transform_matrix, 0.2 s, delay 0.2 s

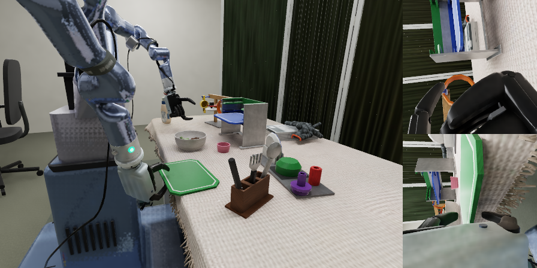R 160 -236 3, 81 55 -18, -15 -10 -98, 35, tips -11 69 132, -10 126 138, -16 85 83, -34 84 78, -53 89 76. L 342 197 107, 90 -40 -19, -16 11 -98, 63, tips 20 54 129, 23 135 137, 23 85 77, 39 86 69, 57 92 62. Camera 102 -782 286, 27 92 -28, 96 -28 0
right matrix: 0.563 -0.152 0.812 0.160 -0.827 -0.101 0.554 -0.236 -0.002 -0.983 -0.182 0.003; gripper: 0.035; thumb: -0.011 0.069 0.132; index: -0.010 0.126 0.138; middle: -0.016 0.085 0.083; ring: -0.034 0.084 0.078; little: -0.053 0.089 0.076
left matrix: -0.409 -0.158 0.899 0.342 -0.912 0.111 -0.395 0.197 -0.038 -0.981 -0.190 0.107; gripper: 0.063; thumb: 0.020 0.054 0.129; index: 0.023 0.135 0.137; middle: 0.023 0.085 0.077; ring: 0.039 0.086 0.069; little: 0.057 0.092 0.062

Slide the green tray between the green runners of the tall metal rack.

right matrix: 0.559 -0.151 0.815 0.163 -0.829 -0.098 0.550 -0.235 -0.003 -0.984 -0.180 0.003; gripper: 0.033
left matrix: -0.408 -0.158 0.899 0.342 -0.912 0.110 -0.395 0.197 -0.036 -0.981 -0.189 0.107; gripper: 0.069; thumb: 0.020 0.055 0.129
